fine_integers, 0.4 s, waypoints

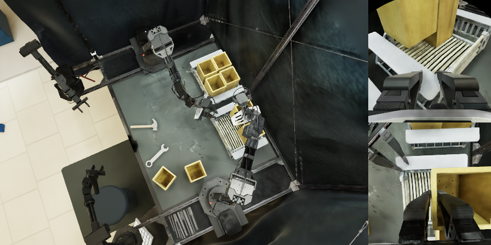R 258 -117 196, 0 42 -91, 100 1 0, 7. L 175 -49 98, 61 -66 -44, -73 -68 0, 20. Camera -143 -323 1426, 10 22 -97, 91 -41 0
25829,-11674,19553,-19645,-19944,-4397,722,17461,-4939,9778,21580,-9344,13504,1968

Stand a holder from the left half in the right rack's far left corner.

26139,-11789,15723,-19608,-19954,-4434,0,17433,-4443,8353,21895,-9463,13275,1962
